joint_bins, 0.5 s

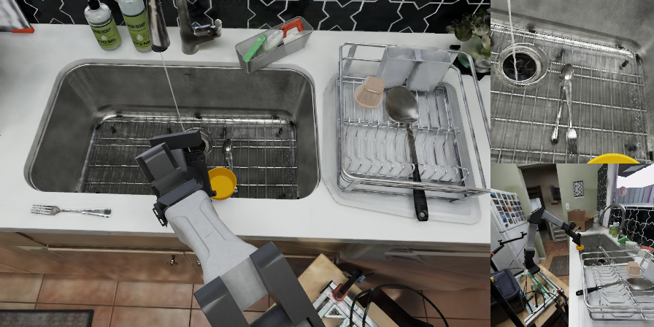R joints -10 113 74 -14 30 16, 437 -149 290, 43 -58 -69, -64 -74 22, 4. Camera 150 0 1001, 33 -31 -89, -69 -73 0

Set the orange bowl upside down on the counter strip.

155 117 110 120 145 153 0
